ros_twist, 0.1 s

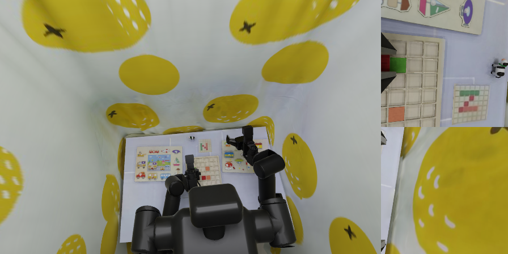R 456 -213 220, 80 15 -58, 17 -99 -3, 107. L 291 45 54, 42 -7 -90, 2 -100 9, 24. Camera 51 57 1249, 41 -1 -91, -7 -100 -2

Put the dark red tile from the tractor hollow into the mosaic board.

right_twist: {linear: {x: 0.000, y: 0.000, z: 0.000}, angular: {x: 0.00, y: 0.00, z: 0.00}}
right_gripper: {position: 0.107}
left_twist: {linear: {x: -0.020, y: -0.080, z: -0.038}, angular: {x: -0.03, y: 0.06, z: 0.01}}
left_gripper: {position: 0.018}
